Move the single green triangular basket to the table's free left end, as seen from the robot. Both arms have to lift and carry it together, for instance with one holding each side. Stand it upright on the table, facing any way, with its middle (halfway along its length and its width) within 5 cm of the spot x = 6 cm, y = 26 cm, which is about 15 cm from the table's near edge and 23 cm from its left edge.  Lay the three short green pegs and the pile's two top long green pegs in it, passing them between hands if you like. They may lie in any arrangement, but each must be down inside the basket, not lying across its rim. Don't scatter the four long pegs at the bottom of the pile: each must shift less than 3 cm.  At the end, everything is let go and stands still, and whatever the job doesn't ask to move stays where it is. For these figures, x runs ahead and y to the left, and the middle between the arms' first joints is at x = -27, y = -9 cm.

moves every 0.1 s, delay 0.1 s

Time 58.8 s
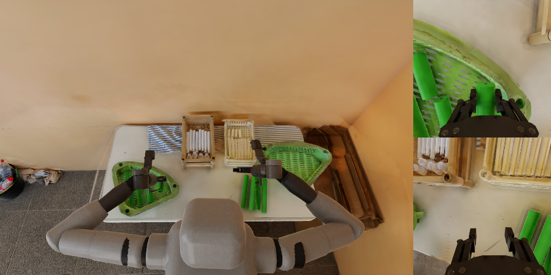C558 R541774372462585536592535515044e627727296 L444796368513593535599484506026e380724287

R503499502 L494501499
L499501499
hold
hold
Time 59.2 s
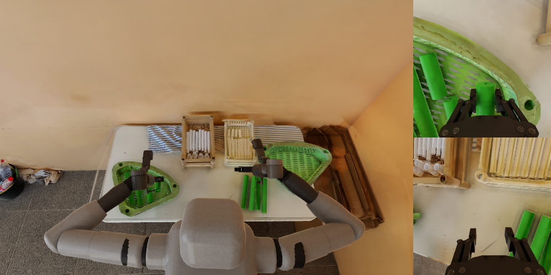C558 R542774373463585537593534515044e627726296 L441797368511593536599486505026e380724287

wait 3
L497508498499498504490
L495515497499497509490
L500523497499497508490
L502528498499497507490
L501524497499498504490
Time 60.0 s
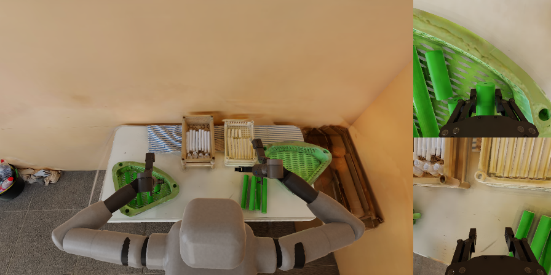C558 R542774373463585537593534515044e627726296 L439804368499594535599498510026e382729289

L503517497
L500508499500500500514
L501503499499500500512
L501500500500500500509
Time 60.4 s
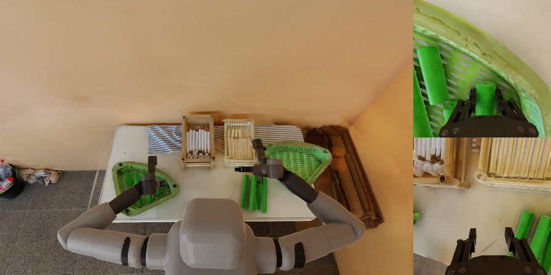C558 R542774373463585537593534515044e627726296 L439809367496594534599500511032e384733290

L501499501
L501499501
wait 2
L499490502500500498500
L497481503500500496500
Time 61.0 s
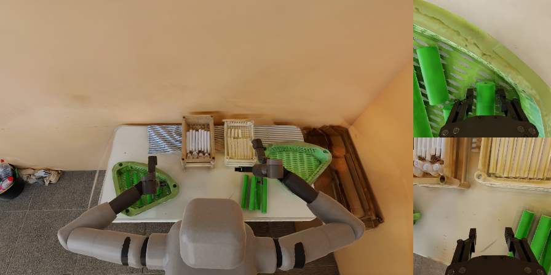C558 R542774373463585537593534515044e627726296 L439809366497594534599499510037e383732290

L486466510503501495500
L478457513505501494500
L463453518506502495523
L455455520507503496523
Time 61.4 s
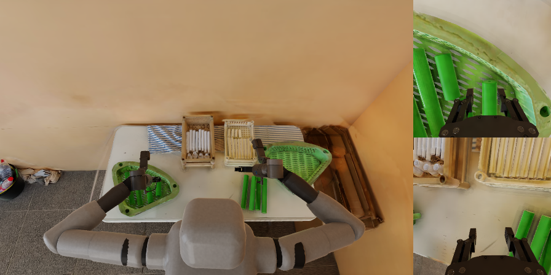C558 R542774373463585537593534515044e627726296 L434796369507593536599490508041e379720285

L445461522508502497515
L442467521508503498500
L444475517506502500500
L450481515505501500500
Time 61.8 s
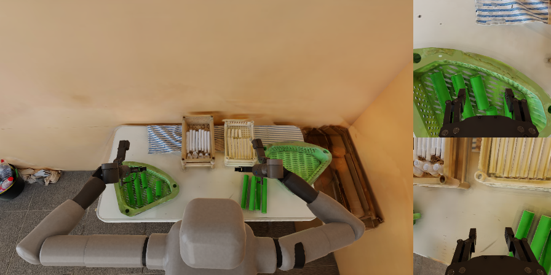C558 R542774373463585537593534515044e627726296 L415782378515588545599483500060e377700277

L465487511504501499500
L474491507503500500500
L487496503
L495498502
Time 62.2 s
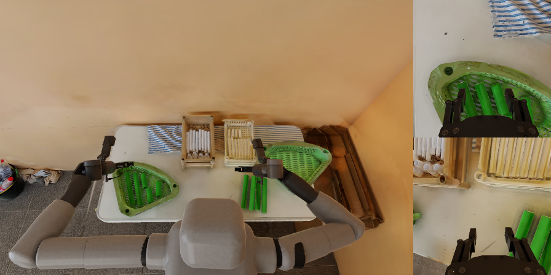C558 R542774373463585537593534515044e627726296 L402777382516585549598482498060e377695274

hold
hold
hold
hold
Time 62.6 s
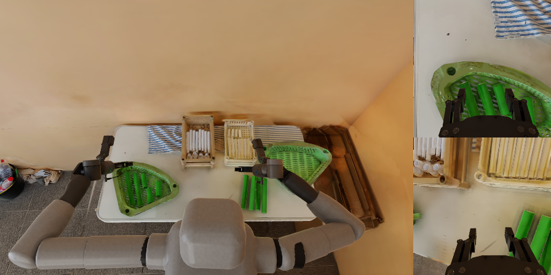C558 R542774373463585537593534515044e627726296 L402777382516585550598483498060e377694274

hold
hold
hold
hold
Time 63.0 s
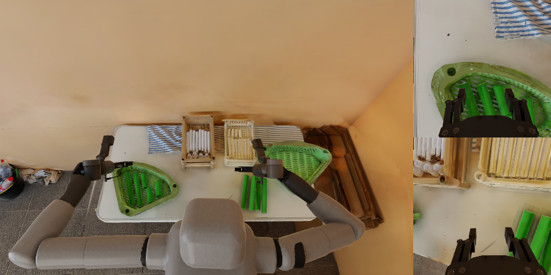C558 R542774373463585537593534515044e627726296 L402777382516585550598483498060e377694274

hold
hold
hold
hold
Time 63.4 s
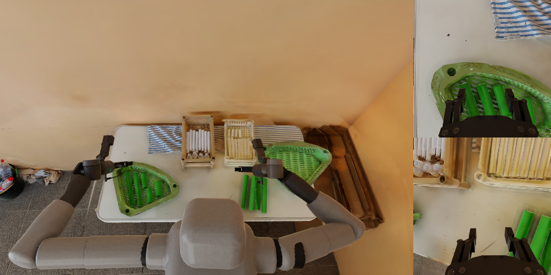C558 R542774373463585537593534515044e627726296 L402777382516585550598483498060e377694274

done
